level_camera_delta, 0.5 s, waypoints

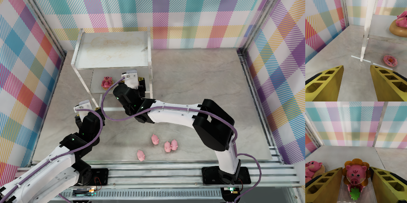R -100 654 488, -9 26 96, 99 -2 10, 57. L -290 722 361, -32 45 83, 93 0 36, 55. Camera 854, -1 87 50, 100 1 0

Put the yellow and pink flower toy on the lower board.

R498499501500501500515 L500500500500500500499
